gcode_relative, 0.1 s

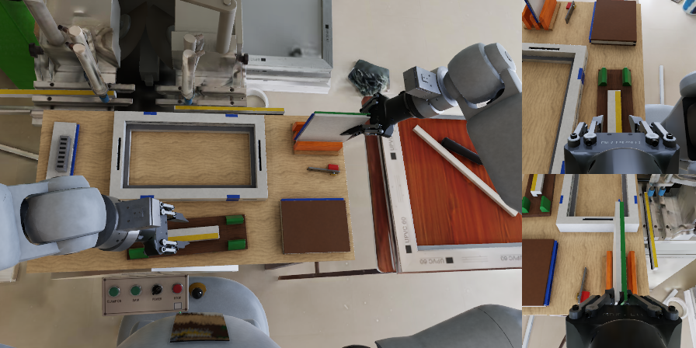R 473 -301 289, -1 48 -88, 100 4 0, 10. L 244 31 279, 6 -50 -86, -99 -11 0, 41. Camera 142 9 1068, 27 -15 -95, 0 -99 16

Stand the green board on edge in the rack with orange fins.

T1 G91 G1 X0.0 Y0.2 Z-1.5 A0.0 B0.0 C0.0 S0.0
T2 G91 G1 X0.0 Y0.0 Z0.0 A0.0 B0.0 C0.0 S41.6
